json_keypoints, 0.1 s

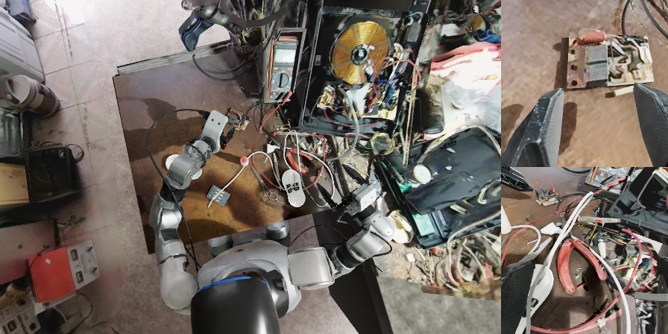R 161 -287 106, 90 35 -27, 35 -94 -3, 82. L 394 -39 38, 52 -55 -65, -71 -70 2, 43. Camera 199 -59 705, 8 -3 -100, -26 -96 1
{"right": {"points": [53.2, -328.4, 137.9, 143.0, -238.8, 107.4, 179.0, -334.4, 103.8]}, "left": {"points": [331.4, 27.4, 115.8, 371.6, -60.7, 38.4, 416.2, -17.0, 36.9]}}

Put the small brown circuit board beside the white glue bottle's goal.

{"right": {"points": [53.2, -328.4, 138.0, 142.9, -238.8, 107.4, 179.0, -334.4, 103.9]}, "left": {"points": [339.3, 19.5, 122.7, 382.7, -69.3, 48.0, 426.7, -25.6, 47.4]}}
